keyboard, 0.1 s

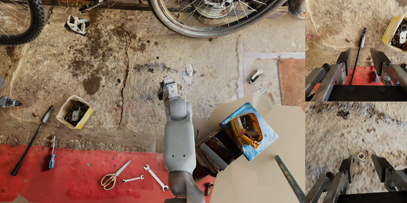R 77 1006 326, -12 82 56, 98 0 22, 37. L -521 804 196, 7 99 14, 99 -5 -15, 36. Camera 1028, 2 97 25, 100 -2 0

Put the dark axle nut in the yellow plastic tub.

R> f1 w1 x1 L> x1
